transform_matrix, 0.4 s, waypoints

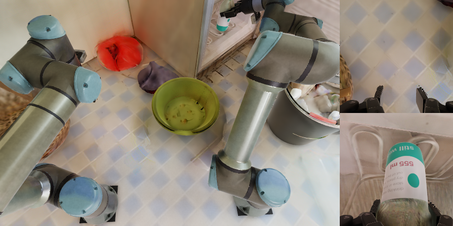R 861 -300 256, 55 60 -58, -74 67 -1, 67. L 334 317 274, 1 0 -100, -16 -99 0, 49. Camera -120 28 918, 50 -2 -86, -4 -100 0
right matrix: -0.389 -0.740 0.549 0.861 -0.436 0.673 0.598 -0.300 -0.812 -0.007 -0.584 0.256; gripper: 0.067
left matrix: 0.987 -0.158 0.007 0.334 -0.158 -0.987 -0.004 0.317 0.008 0.003 -1.000 0.274; gripper: 0.049

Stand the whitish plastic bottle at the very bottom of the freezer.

right matrix: -0.388 -0.740 0.550 0.866 -0.436 0.673 0.598 -0.296 -0.812 -0.008 -0.584 0.251; gripper: 0.027
left matrix: 0.987 -0.160 0.008 0.334 -0.160 -0.987 -0.004 0.317 0.008 0.003 -1.000 0.274
